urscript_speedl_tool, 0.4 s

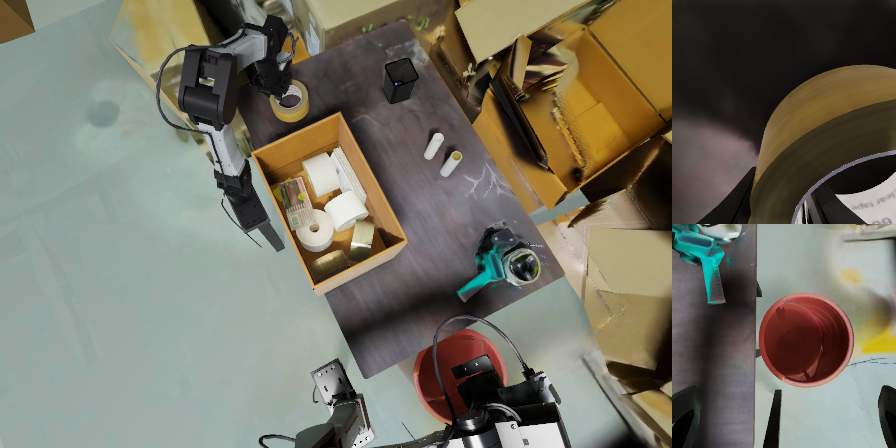R 283 745 -118, 42 88 20, 45 -1 -89, 98. L -176 1011 643, 0 100 3, 96 1 -26, 25. Camera 1047, 0 97 24, 100 0 0

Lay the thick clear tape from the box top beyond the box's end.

speedl(in_tool([0.000, 0.000, 0.000, 0.00, 0.00, 0.00]), a=5) # right
rq_move(0) # right
speedl(in_tool([-0.002, 0.000, -0.025, 0.00, -0.01, -0.01]), a=5) # left
rq_move(134) # left
